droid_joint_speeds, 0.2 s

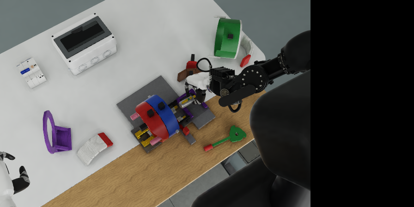R joints 75 -21 -26 82 -33 -26 -39, 415 -136 66, -11 70 -70, 99 3 -13, 22, tips -110 116 151, -124 163 166, -106 114 121, -122 112 104, -143 110 95. L joints -19 80 -31 -99 67 33 -4, 416 408 291, 46 -64 -61, 88 24 42, 25, tips 48 114 186, 51 174 197, 52 125 145, 71 130 131, 93 133 126. Camera 27 244 1173, 36 -22 -91, -52 -85 0

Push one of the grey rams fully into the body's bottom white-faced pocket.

[-0.03, 0.42, -0.03, -0.23, 0.08, -0.11, -0.12, 1.00, 0.000, 0.000, 0.000, 0.000, 0.000, 0.000, 0.000, 0.000, 0.000, 0.000, 0.000, 0.000, 0.000, 0.000, 0.000, 0.00, 0.00, 0.00, 0.00, 0.00, 0.00, 0.00, 0.69, 0.000, 0.000, 0.000, 0.000, 0.000, 0.000, 0.000, 0.000, 0.000, 0.000, 0.000, 0.000, 0.000, 0.000, 0.000]
